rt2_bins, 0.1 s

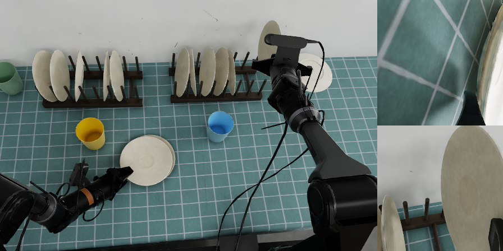R 496 -343 248, 81 -27 -52, -24 -96 11, 3. L 251 80 38, 55 -65 -52, 33 -41 85, 42. Camera -1 -6 910, 42 -11 -90, -7 -99 9

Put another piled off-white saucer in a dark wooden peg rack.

0 129 130 128 126 129 129 255 129 127 128 128 128 128 145
